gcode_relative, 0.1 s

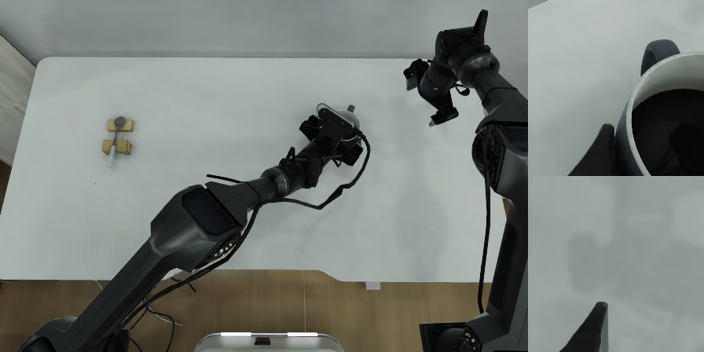R 507 -358 109, 6 -15 -99, -93 -37 0, 96. L 458 -169 73, 66 -53 -53, -63 -78 0, 89. Camera 78 16 853, 33 0 -94, -1 -100 0

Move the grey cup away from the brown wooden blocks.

T1 G91 G1 X0.0 Y0.0 Z0.0 A0.0 B0.0 C0.0 S96.3
T2 G91 G1 X0.8 Y-5.7 Z-2.4 A0.0 B0.0 C0.0 S47.7
